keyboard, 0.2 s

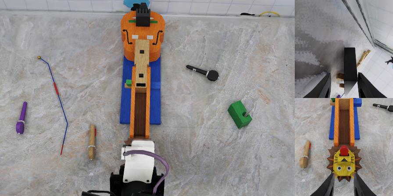R -4 669 194, 2 62 78, 100 0 -2, 23. L -488 815 229, -22 57 79, -51 -76 40, 31. Camera 841, 2 88 47, 100 -2 0

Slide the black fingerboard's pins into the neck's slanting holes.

R> x1 L> d1 f4 w3
